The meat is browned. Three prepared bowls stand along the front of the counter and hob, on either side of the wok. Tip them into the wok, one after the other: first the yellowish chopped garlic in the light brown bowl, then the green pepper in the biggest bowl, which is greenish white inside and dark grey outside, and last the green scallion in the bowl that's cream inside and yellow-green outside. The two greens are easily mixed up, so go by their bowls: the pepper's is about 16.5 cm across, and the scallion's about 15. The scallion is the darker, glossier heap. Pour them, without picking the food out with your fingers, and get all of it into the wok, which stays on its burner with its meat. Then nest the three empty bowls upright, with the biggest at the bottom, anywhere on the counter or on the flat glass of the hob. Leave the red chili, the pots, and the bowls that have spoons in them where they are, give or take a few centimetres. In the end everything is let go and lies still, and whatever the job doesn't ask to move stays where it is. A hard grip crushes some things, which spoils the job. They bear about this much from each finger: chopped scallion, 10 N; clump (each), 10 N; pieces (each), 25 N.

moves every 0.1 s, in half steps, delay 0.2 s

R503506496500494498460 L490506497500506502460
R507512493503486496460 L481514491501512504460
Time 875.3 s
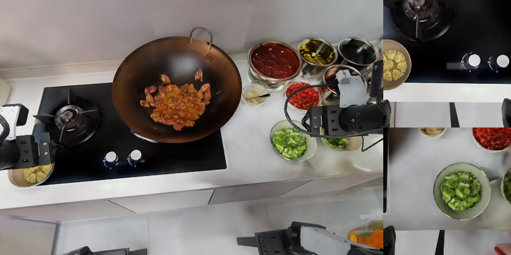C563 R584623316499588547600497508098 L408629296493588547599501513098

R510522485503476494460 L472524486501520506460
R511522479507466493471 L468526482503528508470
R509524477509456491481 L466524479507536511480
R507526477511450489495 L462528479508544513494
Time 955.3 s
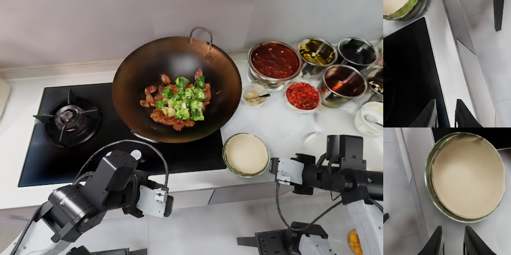C563 R563659293456581539515464592019 L478659279556579526487540409019

R497490504506496499500
R499490506506498499500
R499492506506498499500
R499494506
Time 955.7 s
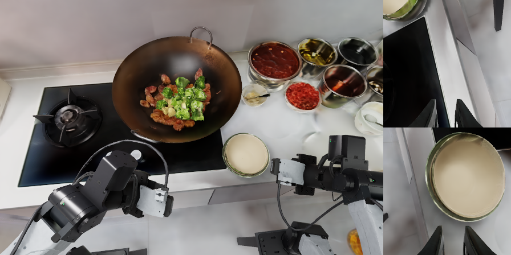C563 R563658293455581539514463592019 L478659279556579526487540409019

R499496504
R499496504
R499496504
R499496504
R499496504
hold
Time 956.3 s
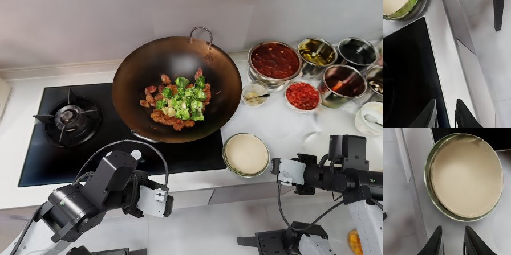C563 R563658294455580540514462592019 L478659279556579526487540409019

hold
hold
hold
hold
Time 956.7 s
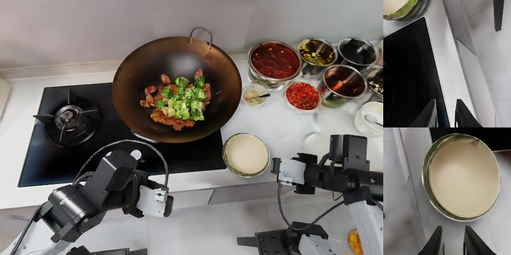C563 R564658294456580540514461591019 L478659279556579526487540409019

hold
hold
hold
hold
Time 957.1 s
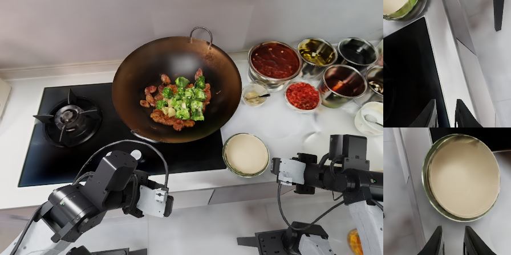C563 R563658294455580540513461591019 L478659279556579526487540409019

hold
hold
hold
hold
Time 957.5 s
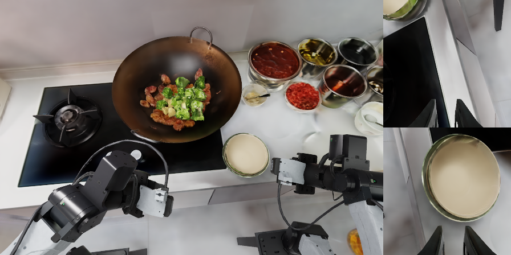C563 R563658294455580540513461591019 L478659279556579526487540409019

hold
hold
hold
hold
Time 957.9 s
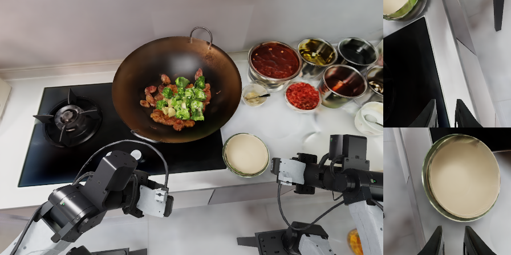C563 R563658294455580540513461591019 L478659279556579526487540409019

done
